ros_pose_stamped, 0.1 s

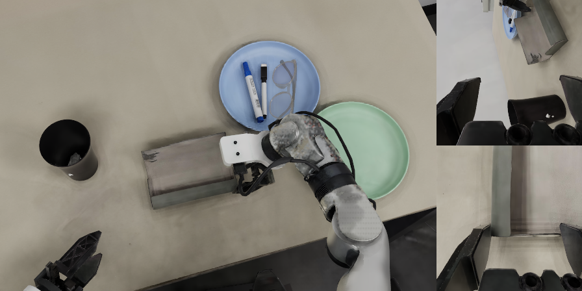R 347 -67 19, -4 61 -79, 100 6 -1, 59. L 228 162 145, 69 -65 -32, -23 21 -95, 70. Camera 68 7 942, 34 -6 -94, -16 -99 0
right_pose: {position: {x: 0.3467, y: -0.0667, z: 0.0192}, orientation: {x: -0.650, y: -0.688, z: -0.218, w: 0.238}}
right_gripper: {position: 0.0593}
left_pose: {position: {x: 0.2280, y: 0.1621, z: 0.1454}, orientation: {x: -0.322, y: 0.744, z: -0.538, w: 0.229}}
left_gripper: {position: 0.0696}

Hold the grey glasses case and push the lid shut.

right_pose: {position: {x: 0.3401, y: -0.0702, z: 0.0213}, orientation: {x: -0.656, y: -0.682, z: -0.221, w: 0.236}}
right_gripper: {position: 0.0188}
left_pose: {position: {x: 0.2339, y: 0.1517, z: 0.1405}, orientation: {x: -0.323, y: 0.745, z: -0.538, w: 0.229}}
left_gripper: {position: 0.0703}
